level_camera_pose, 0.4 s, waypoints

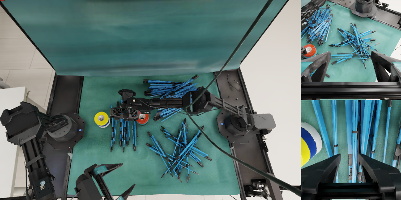R -158 942 333, -32 95 -3, 95 32 3, 26. L -78 615 25, 74 43 51, 58 -1 -82, 70. Camera 980, 0 90 43, 100 0 0
R460735333468595497595532503026 L481654256574543551558499418070

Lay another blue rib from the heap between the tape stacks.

R470723326467594497594533503047 L481654256574544551558499418070
